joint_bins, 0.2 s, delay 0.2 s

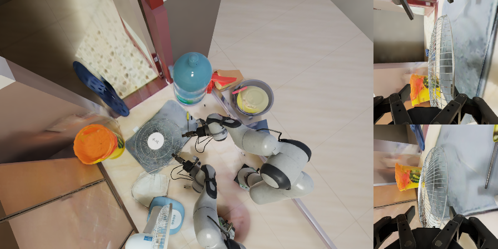R joints -35 23 22 -133 99 132 -61, 592 -198 130, 60 67 -44, -32 -30 -90, 78. L joints -18 26 -18 -137 141 114 -72, 578 -35 134, 97 0 -24, -24 0 -97, 88. Camera 528 -131 1191, 10 -14 -99, -81 -59 0

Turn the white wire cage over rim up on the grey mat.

127 134 127 129 132 123 120 255 128 128 128 128 128 128 128 254
